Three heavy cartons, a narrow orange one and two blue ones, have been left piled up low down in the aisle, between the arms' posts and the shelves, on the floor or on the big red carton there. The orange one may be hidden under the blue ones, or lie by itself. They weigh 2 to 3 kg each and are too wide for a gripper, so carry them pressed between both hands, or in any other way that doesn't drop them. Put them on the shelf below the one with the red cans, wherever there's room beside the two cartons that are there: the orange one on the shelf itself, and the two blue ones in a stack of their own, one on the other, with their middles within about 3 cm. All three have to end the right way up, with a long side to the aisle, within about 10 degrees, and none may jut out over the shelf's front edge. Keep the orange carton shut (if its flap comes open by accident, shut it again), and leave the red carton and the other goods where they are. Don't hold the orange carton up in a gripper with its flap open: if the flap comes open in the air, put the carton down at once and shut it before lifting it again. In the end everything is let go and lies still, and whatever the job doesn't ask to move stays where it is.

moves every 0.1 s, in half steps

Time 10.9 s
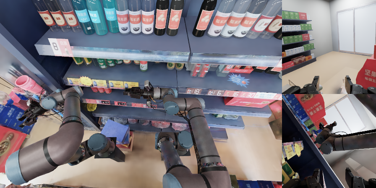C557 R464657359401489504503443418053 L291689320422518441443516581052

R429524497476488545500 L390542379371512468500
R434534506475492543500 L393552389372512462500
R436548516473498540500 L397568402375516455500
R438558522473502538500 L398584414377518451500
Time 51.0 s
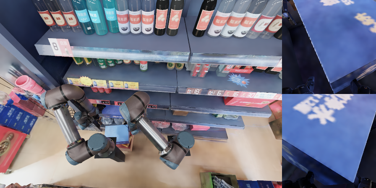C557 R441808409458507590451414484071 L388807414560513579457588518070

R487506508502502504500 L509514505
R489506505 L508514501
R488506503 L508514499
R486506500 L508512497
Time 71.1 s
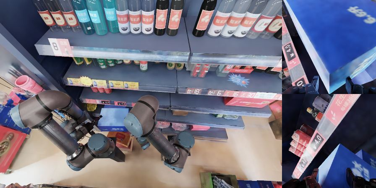C557 R456776365444507583548584525055 L394776369551535578448585495054

R489490507 L505492507
R489492505 L505492507
R487492506 L503494508
R487492508 L503494508502502498500
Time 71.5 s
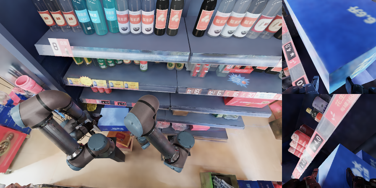C557 R456776366444508583548584525055 L394776370551535578448585496054

R487492508 L503494508
R489492507 L503494508
R489492507501498504500 L503494508
R489492507 L503494508504502498500
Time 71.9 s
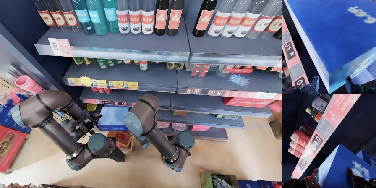C557 R456776367444508583548584524055 L393776371552535578448586496054

R489492507 L503494508
R489492505 L503494506
R488492503 L504494503
R488492502 L506494501
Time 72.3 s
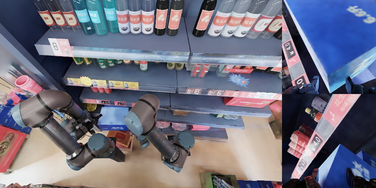C557 R456776368444508583547585524055 L393776372551534579448586497054

R488492502 L506494501
R490492501 L506494499
R490492499 L506494499
R490492499 L506494499
R490492499 L506494499
R490492499 L506494499
R490492499 L506494499
R490492499 L506494499
R490492499 L506494497
R490492499 L506494497
R490492501 L506494499
R488492503 L506494501
R489492507501500504500 L507494507
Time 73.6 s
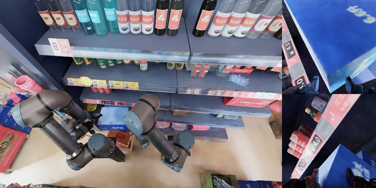C557 R456776368444508583548585524055 L393776372552534579448586497054

R488492514 L506494513501504496500
R486492520 L504494520503504496500
R485490528 L504494528503504496500
R484490534501500504500 L502494534505504495500
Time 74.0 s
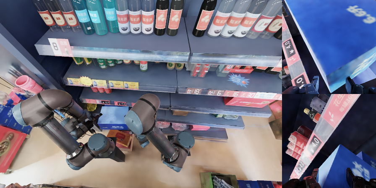C557 R456776370445508583548585523055 L393776374552533579449586498054

R483492540 L503494540507504495500
R482492536501500504500 L503496536505502495500
R483492538501502504500 L501496538507502495500
R481494539 L501498538507502495500
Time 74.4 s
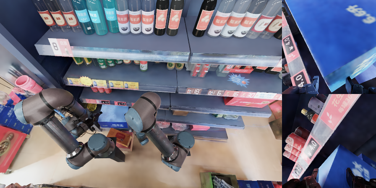C557 R455777375447508584548585522055 L392776379553530579450586500054

R481494539 L501498538507502495500
R481494541501502506500 L499498540507504495500
R481496543 L499500542507504495500
R480498537 L499500538507504495500
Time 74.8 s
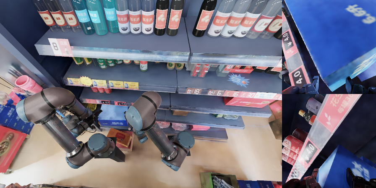C557 R455777380448508585548585521055 L391776384553527580451587503054

R481498539502500504500 L499500538507504495500
R481500539502502504500 L499500540509504495500
R482500533 L500500534507504495500
R482500535 L501500536509504495500
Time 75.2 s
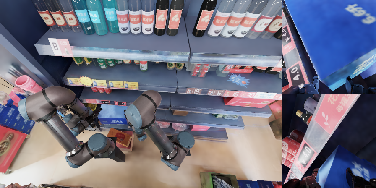C557 R453777384449508586547586520055 L390777389554524581452587506054

R482500536502502504500 L501502536509504495500
R484500530 L502500530508504497500
R482500533502502504500 L500502534508504497500
R480502533 L501502536510504497500
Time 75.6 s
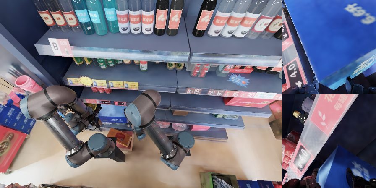C557 R453778388451507587548586520055 L390777393554521582453588509054

R481500529 L500502530508504497500
R482500531502502504500 L500502532510504497500
R480500533502504504500 L498504534510504497500
R481500527 L500502528508504497500
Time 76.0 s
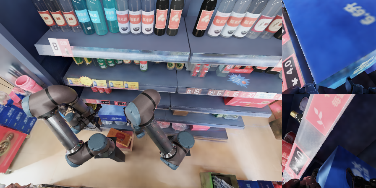C557 R452779392452507588548586519055 L388778398554517582453588513054

R481500529504504503500 L500504532508504497500
R480502531504504503500 L498504534510504497500
R481500527 L500502528508504497500
R479502529504504501500 L498504533510504497500
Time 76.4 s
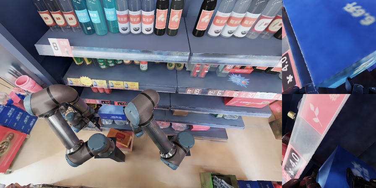C557 R451780396455506589548586519055 L387779402555514583454587516054

R479502529 L498506533510506497500
R481502527504504501500 L498506531508506497500
R481500527 L500504530508506497500
R483500526504504503500 L500502530508506497500
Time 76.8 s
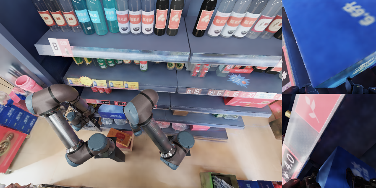C557 R450780399457505590549585518055 L386780406556510583455587519054

R483498524 L500502528506506497500
R483498524 L502502528506506497500
R484496520 L501500524506504497500
R484496520502502502500 L503500522504504498500
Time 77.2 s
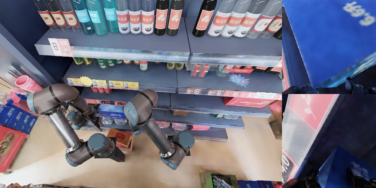C557 R449781402458504591549586518055 L385780409556508582456587522054

R486496518 L503498520504504498500
R486494516 L502498518
R486494514 L502498518
R486494514502500504500 L502498516502504500500
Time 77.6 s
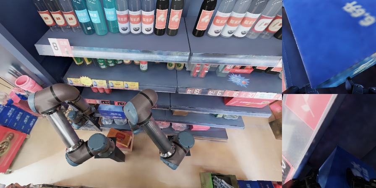C557 R448781404460504591549585518055 L385780412557506582457587523054

R487494512 L504500514
R487494512 L504500514502504500500
R487494512 L503500512
R487494510 L503498510
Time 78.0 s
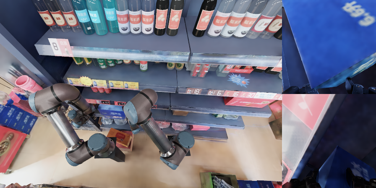C557 R448781405460504592549586518055 L385780414557506582457587524054

R487494510502500502500 L503498510502504498500
R489494505 L503498508
R489494505 L505498507504504498500
R489494505 L505498507
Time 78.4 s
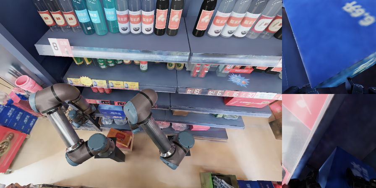C557 R448781406461504592549585517055 L385780415557505582458587524054

R489494505504500503500 L505498507
R488496503 L505498505504502499500
R488496503 L506498503
R488498500 L506500501504502499500
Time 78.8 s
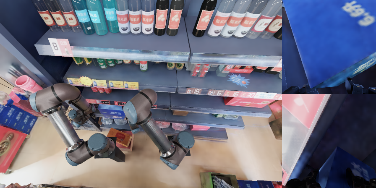C557 R448781407462503592549585518055 L384780415558504582458587526054

R488498500 L506502499
R488500498 L506504497504502499500
R488500498 L506506497
R488500498 L506506497
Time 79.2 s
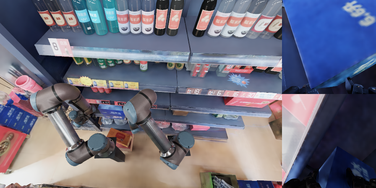C557 R448781407462503592549585518055 L384780416557502582458586527054

R490500497 L506506497502502498500
R490500497 L505506495
R490500497 L505506495
R490500497 L505504495
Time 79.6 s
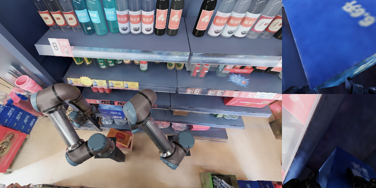C557 R448782407462502592549586518055 L384781416557501582458586528054

R490498497 L505504495
R490498497 L505504495
R490498497 L505502495
R490498497 L505502495
R490498497 L505502495
R490498497 L505502495
R490498497 L505502495
R490498497 L505502495
R490498497 L505502495
R490498497 L505502495
R490496497 L505502495
R496496497 L501502496
R499498496 L496502497
R510498487 L488502485
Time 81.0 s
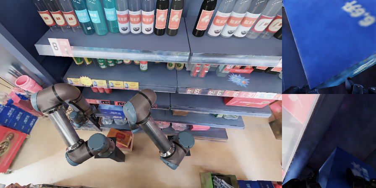C557 R448782407462502592548586518055 L384781416558501582458586528054

R521498477 L479500476
R530500466502500502500 L475498459500498502500
R539502455 L471492449500494502500
R542504446 L472490437502486504500
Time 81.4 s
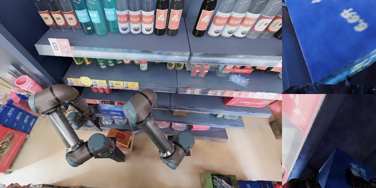C557 R451781404461501592548586519054 L382781411557501582458587528053

R541504438 L475486427503482506500
R545504426502500502500 L473484411503466508500
R550506415504500501500 L469482397502454512500
R549512409 L457482397502438516500
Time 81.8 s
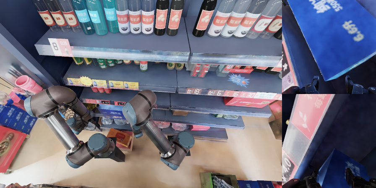C557 R455781396461499592547586520054 L379780401547502588453585523053

R547522407 L447482402501426520500
R525560412497494492500 L415508436492422529500
R504596419490492487500 L387532468482422535500
R480628424486488482500 L400582472463436543500
